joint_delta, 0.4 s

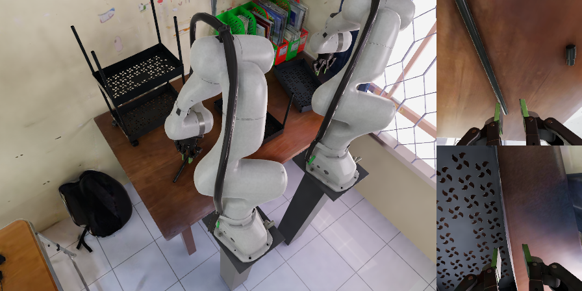R joints -55 43 9 -110 -19 153 -14, 425 -677 94, -1 -5 -100, -28 -96 6, 36. L joints -38 31 25 -147 -7 163 58, 378 217 76, -15 23 -96, -90 -44 4, 30. Camera -285 499 1219, 46 -32 -83, -57 -82 -1

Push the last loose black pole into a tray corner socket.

L460556541546511452447500
